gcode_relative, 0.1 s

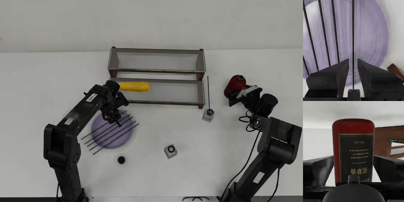R 509 -399 66, 89 41 -19, -42 91 0, 69. L 366 191 27, 1 0 -100, 82 58 1, 15. Camera -10 -7 906, 47 1 -88, -1 -100 -2

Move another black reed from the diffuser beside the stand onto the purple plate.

T1 G91 G1 X0.0 Y0.0 Z0.0 A0.0 B0.0 C0.0 S28.3
T2 G91 G1 X0.0 Y0.0 Z0.0 A0.0 B0.0 C0.0 S15.2
